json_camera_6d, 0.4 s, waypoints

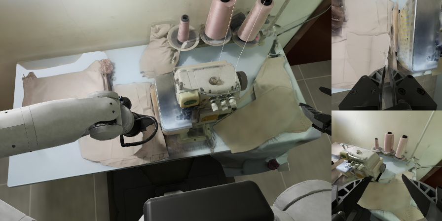R 404 -36 560, -42 -49 77, 85 -51 14, 82. L -84 63 721, 24 21 95, 96 -23 -19, 9. Camera 801, 0 -32 -95
{"right": {"position": [0.404, -0.036, 0.560], "rotation": [-0.322, -0.708, -0.628, 0.849, -0.510, 0.139], "gripper": 0.082}, "left": {"position": [-0.084, 0.063, 0.721], "rotation": [-0.178, -0.950, 0.256, 0.955, -0.229, -0.187], "gripper": 0.009}}

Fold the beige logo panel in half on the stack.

{"right": {"position": [0.404, -0.036, 0.560], "rotation": [-0.322, -0.708, -0.628, 0.849, -0.510, 0.139], "gripper": 0.082}, "left": {"position": [-0.075, 0.073, 0.742], "rotation": [-0.179, -0.948, 0.263, 0.947, -0.238, -0.214], "gripper": 0.000}}
